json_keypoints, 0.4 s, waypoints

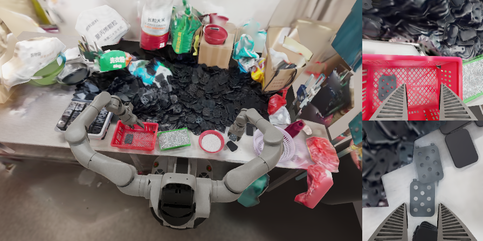R 533 -383 16, 8 -4 -100, -49 -87 0, 67. L 496 330 146, 12 -23 -97, -2 -97 23, 70. Camera -196 -19 1346, 54 3 -84, 7 -100 1
{"right": {"points": [523.9, -378.4, 135.8, 554.6, -345.9, 16.4, 511.8, -421.1, 16.2]}, "left": {"points": [481.2, 358.0, 262.1, 495.0, 286.5, 156.7, 496.6, 373.9, 135.9]}}

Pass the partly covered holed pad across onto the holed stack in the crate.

{"right": {"points": [524.7, -379.7, 135.9, 555.8, -347.3, 16.4, 512.4, -422.8, 16.4]}, "left": {"points": [481.2, 358.0, 262.1, 495.0, 285.6, 156.9, 496.6, 374.9, 135.7]}}
